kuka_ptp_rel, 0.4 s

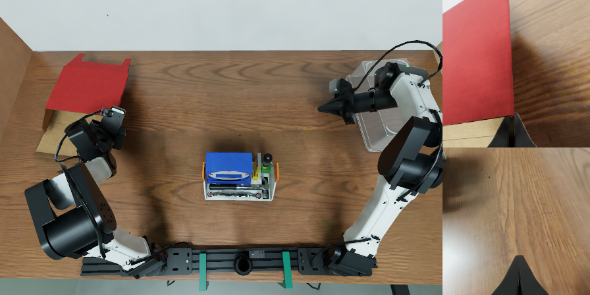R joints -17 132 109 -78 -54 -101, 435 -246 122, 15 80 -58, 98 -19 -1, 0. L joints 27 103 42 28 19 44, 418 417 84, 86 10 -51, -17 -87 -46, 3. Camera 32 53 820, 37 2 -93, 0 -100 -2

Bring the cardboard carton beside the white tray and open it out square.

L: PTP_REL {A1 0.65, A2 -7.09, A3 -3.70, A4 -12.09, A5 14.41, A6 10.47}
L: GRIP(0.0)
